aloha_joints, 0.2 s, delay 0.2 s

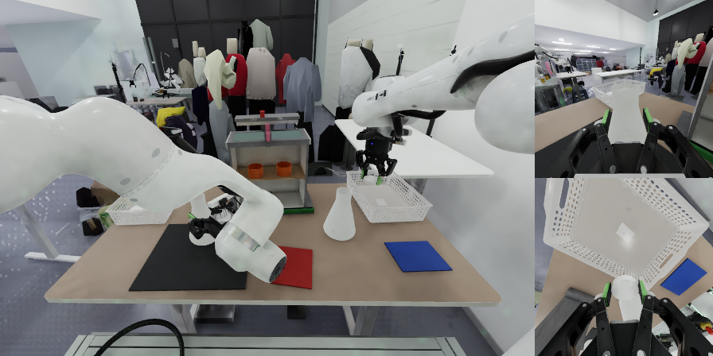R joints 5 16 -3 -97 0 113 56, 636 -389 138, 0 -2 -100, -79 -61 2, 52. L joints -42 21 -11 -128 83 80 -148, 489 213 113, 67 74 2, 74 -67 0, 64. Camera -102 -43 547, 88 4 -47, 3 -100 -4
[-0.739, 0.361, -0.195, -2.230, 1.444, 1.393, -2.590, 0.78, 0.079, 0.277, -0.044, -1.701, 0.002, 1.970, 0.978, 0.64]

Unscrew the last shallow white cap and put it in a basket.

[-0.736, 0.367, -0.194, -2.228, 1.443, 1.403, -2.597, 0.29, 0.041, 0.401, -0.078, -1.734, 0.052, 2.125, 1.018, 0.15]
